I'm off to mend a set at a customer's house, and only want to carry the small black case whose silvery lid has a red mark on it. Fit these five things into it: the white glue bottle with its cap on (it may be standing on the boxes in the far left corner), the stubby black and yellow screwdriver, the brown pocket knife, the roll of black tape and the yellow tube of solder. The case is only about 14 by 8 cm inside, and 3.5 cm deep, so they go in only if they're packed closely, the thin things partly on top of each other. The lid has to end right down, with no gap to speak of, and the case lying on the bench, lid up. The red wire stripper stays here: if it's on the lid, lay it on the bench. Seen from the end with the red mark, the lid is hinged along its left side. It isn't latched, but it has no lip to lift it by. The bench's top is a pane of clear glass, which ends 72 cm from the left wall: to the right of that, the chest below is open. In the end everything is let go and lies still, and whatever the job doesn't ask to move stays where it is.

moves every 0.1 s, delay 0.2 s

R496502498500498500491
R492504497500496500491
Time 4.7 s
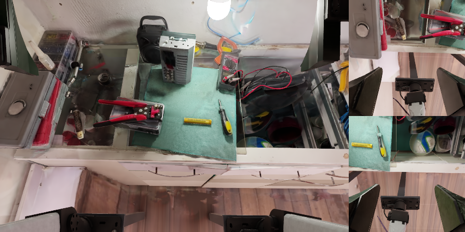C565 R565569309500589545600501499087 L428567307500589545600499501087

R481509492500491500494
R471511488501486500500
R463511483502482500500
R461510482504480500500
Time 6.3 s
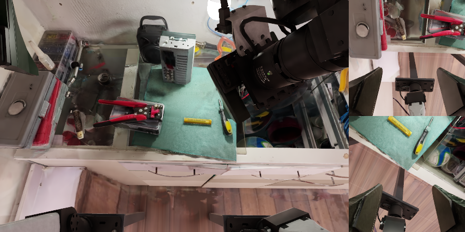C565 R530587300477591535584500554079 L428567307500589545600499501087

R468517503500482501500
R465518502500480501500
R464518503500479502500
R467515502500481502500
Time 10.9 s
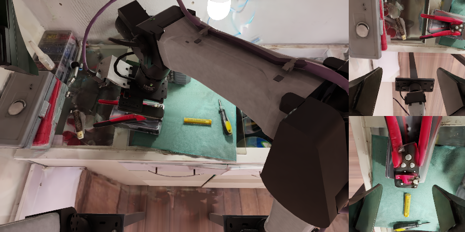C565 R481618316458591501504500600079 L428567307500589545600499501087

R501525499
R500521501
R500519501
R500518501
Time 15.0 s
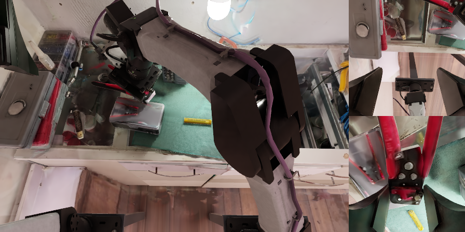C565 R473627332467593517553503585051 L428567307500589545600499502087

R485495536506530502490
R488501532506528502490
R489501528506525502490
R490497524506520502490
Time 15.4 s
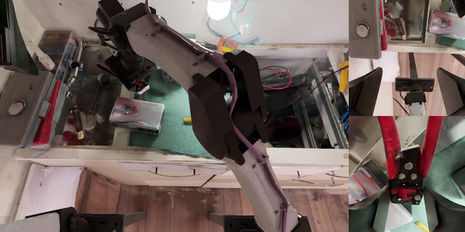C565 R468631342475593526575502566051 L428567307500589545600499502087

R491493521507515502490
R491489519508511503490
R492488517508509503490
R492486517508507503490
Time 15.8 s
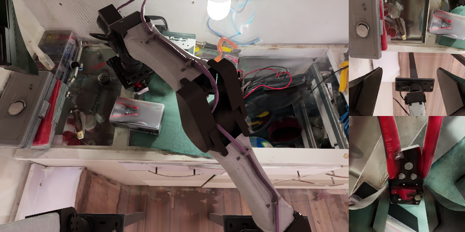C565 R467638346481594528584501553051 L428567307500589545600499502087

R491486517509505503490
R492488515508504503490
R493490514508503503490
R493490514508503503490
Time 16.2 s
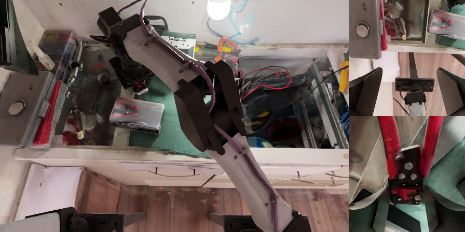C565 R467639347482594529586501550051 L428567307500589545600499502087

R493492514508503503490
R494493513508503502490
R495492512507502502490
R495490511507502502490
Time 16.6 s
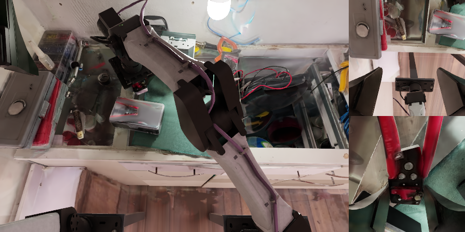C565 R467640347481594530587501550051 L428567307500589545600499502087

R495489510506502502490
R495489510506502502490
R496488509506502502490
R496489509506502502490
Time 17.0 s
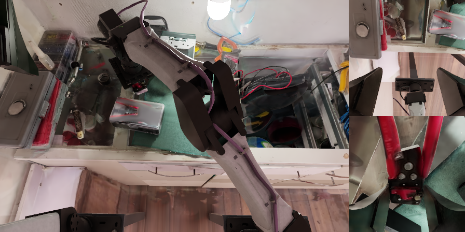C565 R466641348481593531587501549051 L428567307500589545600499502087

R495489509506501502490
R496488507505501502490
R496488506504500502490
R497488504503500502490
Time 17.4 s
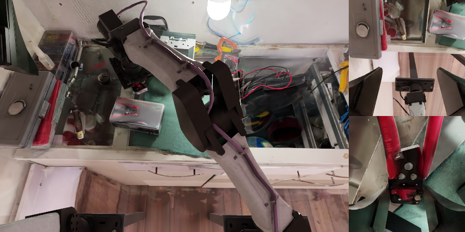C565 R466641349482593533588500548051 L428567307500589545600499502087

R498488503
R498489502
R498489502
R499489502
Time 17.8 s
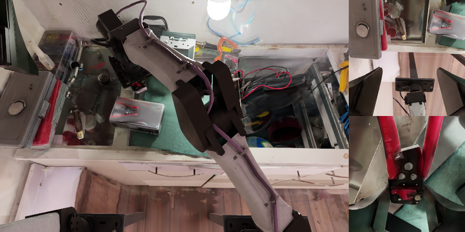C565 R466641350482592534588499548051 L428567307500589545600499502087

R499490502
R499490502
R499491502
R499493501
R499497501
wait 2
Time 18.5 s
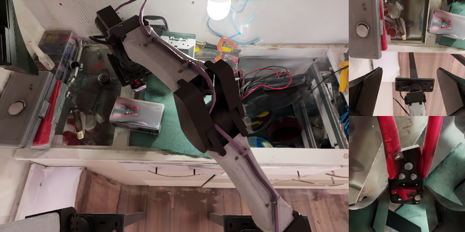C565 R465638350481591536588500548051 L428567307500589545600499502087

hold
R500503500
R500505500
R500508500
R500511500
R500511499
R502514498
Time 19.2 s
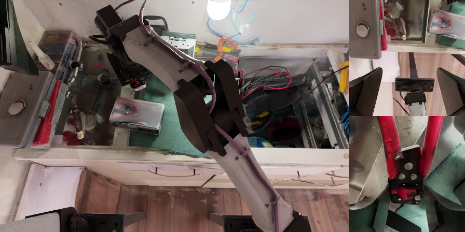C565 R465638350480591536588500548051 L428567307500589545600499502087

R502515498
R502515497
R502514497
R502514498
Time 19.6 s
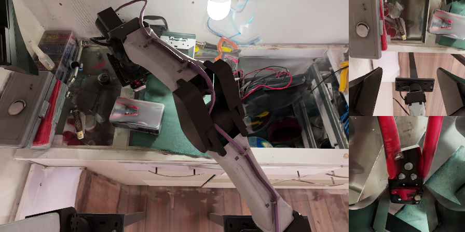C565 R465640351480591537588500548051 L428567307500589545600499502087

R502513498
R502510498
R502509498499500499516
R502509497499500499516
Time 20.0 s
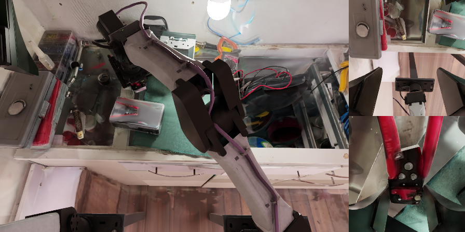C565 R465641351480591537588500548051 L428567307500589545600499502087

R503510496498500499513
R506515493496500497500
R508522490494500495500
R508523490494500495500
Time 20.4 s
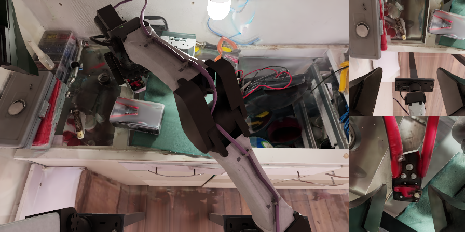C565 R463637353477589540588501548065 L428567307500589545600499502087

R507521491494500496500
R507520492495500496500
R505516493496500497500
R505515494496500497500
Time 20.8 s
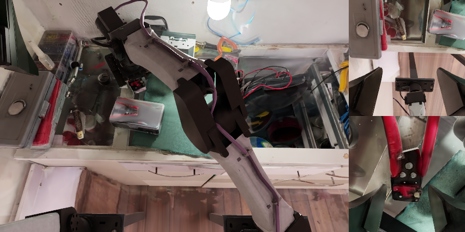C565 R464639352478589539588501548065 L428567307500589545600499502087

R503512496497500498500
R502510498
R501508499
R500504499
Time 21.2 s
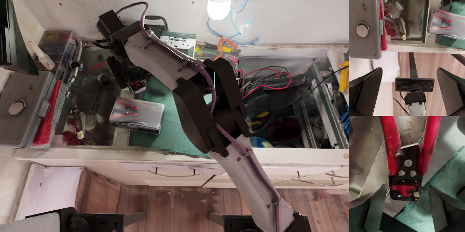C565 R465641350480591537588500548065 L428567307500589545600499502087

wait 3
R499496500
R499492500
R499481500
R499471501
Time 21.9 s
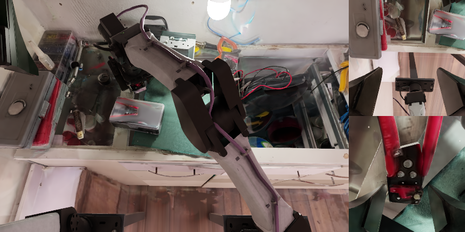C565 R465643350481591536588500548065 L428567307500589545600499502087

R497460499502497501500
R497455494503494502500
R497461485505489502500
R495461479507484503500
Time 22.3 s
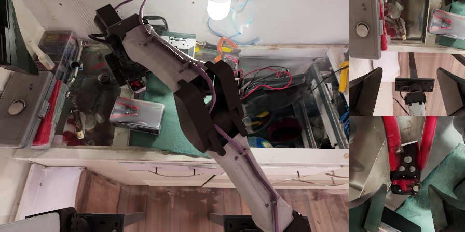C565 R465637350481591536588500548065 L428567307500589545600499502087

R489456476511479507522
R479448483517476513522
R475449485518473516514
R473455483518472516500
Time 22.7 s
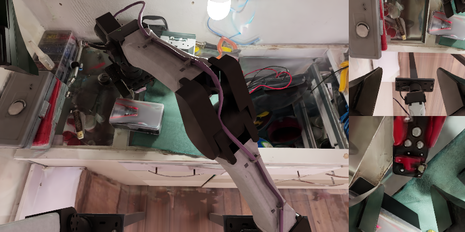C565 R469637341482593531581496558080 L428567307500589545600499502087

R473460482517471516500
R474463480516471516500
R475462479515471517500
R476461478515471517500
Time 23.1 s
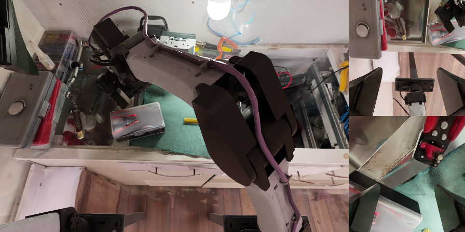C565 R466632332466588534564495577086 L428567307500589545600499502087

R476460477514471518500
R477460478514472518500
R478462484512478516500
R479464486511480515500
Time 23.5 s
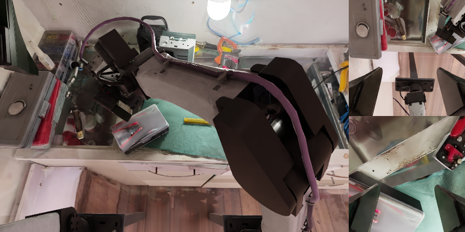C565 R464630325453583530547495588086 L428567307500589545600499502087

R480466487511481514500
R482468486510482514500
R484469490509486513500
R484470493508488512500
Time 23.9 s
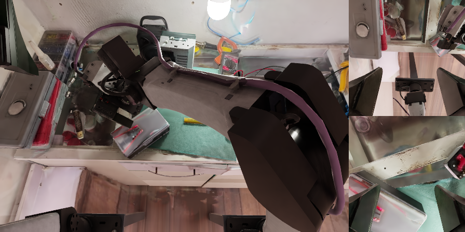C565 R461629320443579525533494594086 L428567307500589545600499502087

R485473495508490512500
R486475494508490512500
R488475494508491511500
R489478495507492509500
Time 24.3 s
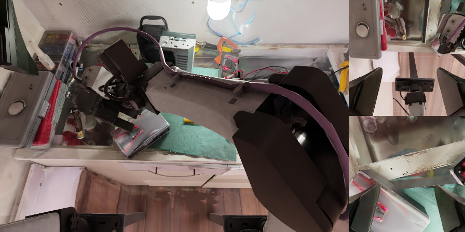C565 R460629318439576522526493596086 L428567307500589545600499502087

R490481496506493508500
R490481496505494508500
R491481496505495507500
R492481496505495507500
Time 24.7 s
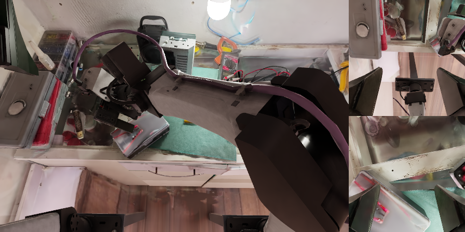C565 R459629317436574521523492597086 L428567307500589545600499502087

R492481496505495507500
R492481496505495506500
R493481496505495506500
R493482497504496506500
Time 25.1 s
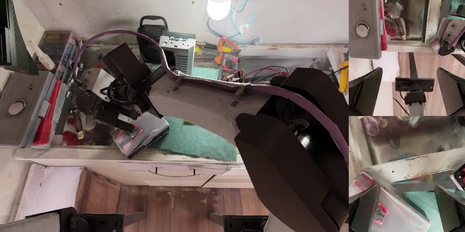C565 R459629317435573521522492597086 L428567307500589545600499502087

R493483500504498505500
R494484504503499505500
R495488504503500504500
R497493503
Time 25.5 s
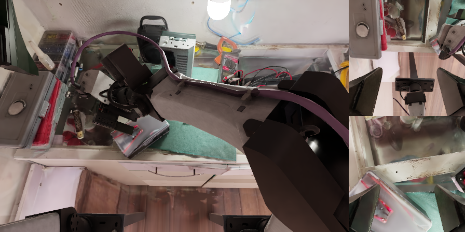C565 R458626315432571520519490598086 L428567307500589545600499502087

R499497503
hold
hold
hold
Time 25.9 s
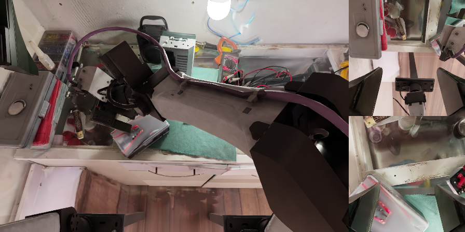C565 R457624316430568521519488598086 L428567307500589545600499502087

R502497501
R503492501
R510484500499502499500
R516476499499503498500
R527473497497506497500
R538474498496510495500
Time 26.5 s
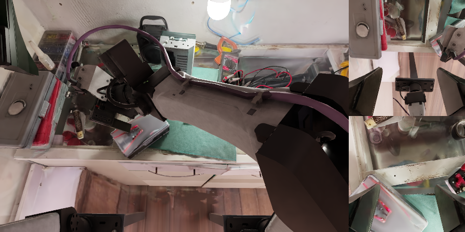C565 R457622316430568522519488597086 L428567307500589545600499502087

R537484499495511494500
R543495496493514492500 L503502500500501500500
R549506494492517490500 L505505500499503500500
R556511493491520489500 L507507500499503501500
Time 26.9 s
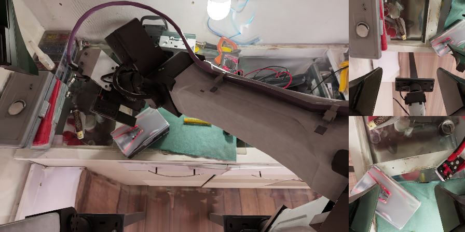C565 R464610316429566526523487596086 L428567307500589545600499502087

R559509494491521489500 L513513499499507501500
R559506495491522490500 L518516500499509502500
R558506495491522490500 L519517499500511503500
R559507493490522489500 L523518500502513504500
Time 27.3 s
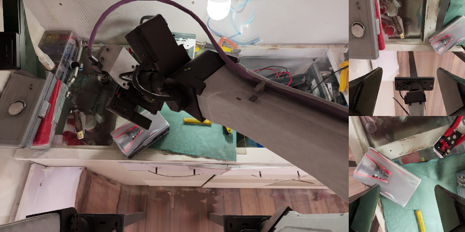C565 R476608314436570532536490593086 L431571307503591542600498498087

R559508492490522489500 L525521500502515504500
R559509491489522489500 L527522501502516504500
R560509489489522490500 L526522503502516505500
R561509489488522490500 L526524504502516505500
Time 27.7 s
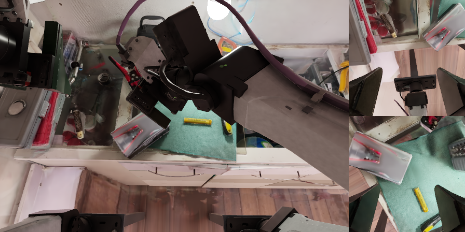C565 R491605313445573540551492585086 L439579306507592537599499484087

R560509488488522490500 L526524503502516505500
R560508487488521490500 L527524503503516504500
R559508485487521491500 L527524503503516504500
R559508484487521491500 L527523503503517504500
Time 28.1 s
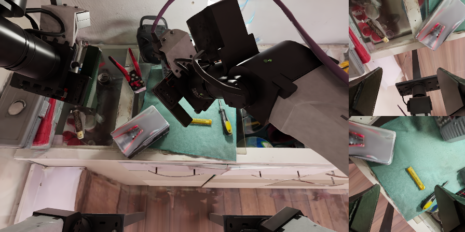C565 R506602312455577545566495575086 L449588305510594533595502468087

R559508484486521492500 L527524503503517504500
R558507483486520492500 L528525503503517504500
R557506483486520492500 L528527503502516505500
R555504483487519493500 L529530504502517505500
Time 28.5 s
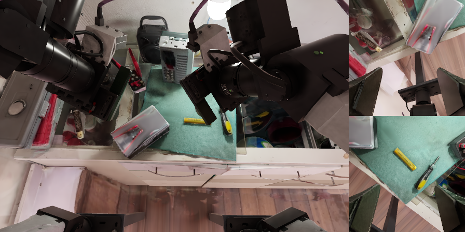C565 R521601311466581547578497562086 L458597305512594530587504452087

R554501483487519494500 L530533505501517506500
R549498485489517495500 L528533504501516505500
R541499486490514495500 L526531504501516505500
R533500487491511496500 L523528504501514504500
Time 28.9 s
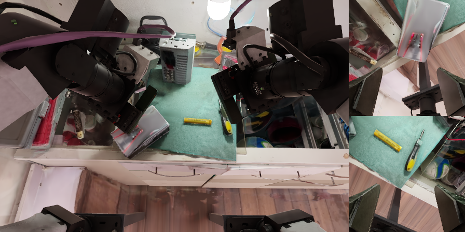C565 R537602308477586545589500546086 L468605304514595528577507437087

R528501488492508496500 L520526504501513504500
R521500490493506496500 L513520504501509503500
R514501492494503497500 L509518503501507503500
R510502492495502497500 L507517502501506503500
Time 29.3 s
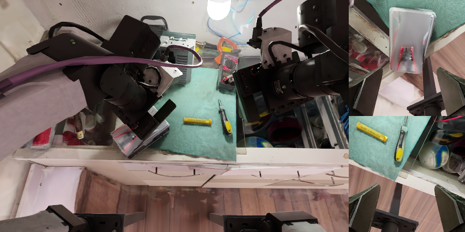C565 R546603307483589543594501535086 L476613304514596526568509427087

R510502493495502497500 L506518500500506503500
R509503493495502497500 L505518499500505503500
R508503493495502497500 L503514500500504503500
R508503493495502497500 L502513500500503502500
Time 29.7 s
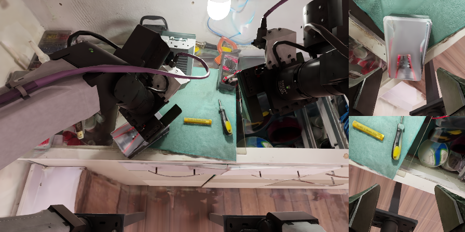C565 R548603306484589543594501534086 L478617305515596526565510425087

R507503493495502497500 L500513500500503502500
R508503493495502497500 L499515499500503502500
R508503493495502497500 L499514498499503503500
R507503493495502497500 L499513499499502502500
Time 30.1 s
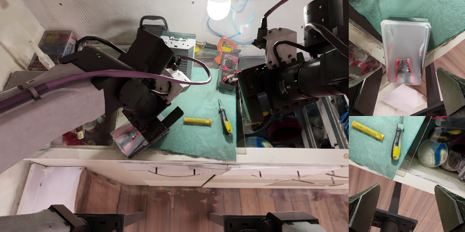C565 R548603306484589543594501534086 L479619305515595526564511424087

R505502495496501498500 L499510499500502502500
R503501497497501498500 L499509498500502502500
R502500500 L499507498499502502500
R501501501 L499506498499502502500
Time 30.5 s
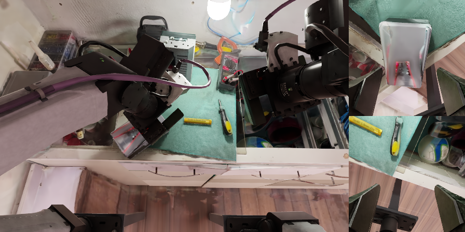C565 R549603304485591540594501533086 L479621306515595526564511424087

R500502501 L499506498499502502500
L499506498499502502500
L499505498499502502500
L499504498
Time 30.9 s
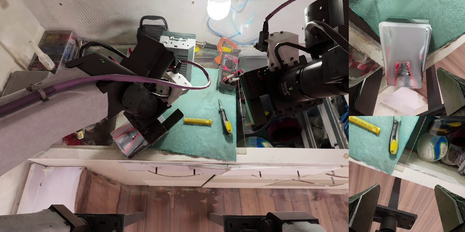C565 R550603304487591539595500532086 L479622306515595526563511423087

L499502499
hold
hold
hold
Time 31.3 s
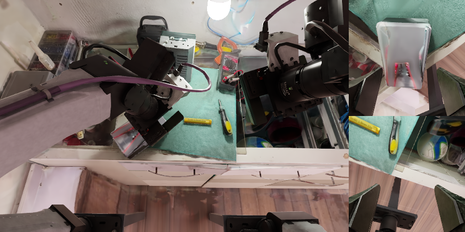C565 R550603304487591539595500532086 L479623305514596525562511422087

L500505500
L501510500500501500500
L501514501
L502514502
L503511503
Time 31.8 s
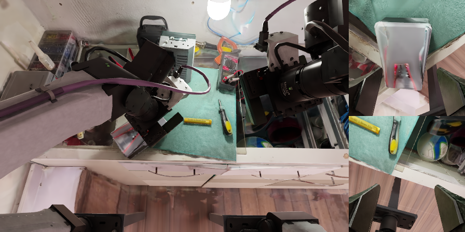C565 R550603304487591539595500532086 L479625305513596524562511422087

L503507503502501499500
L502505505
L501505506501501499500
L500505506
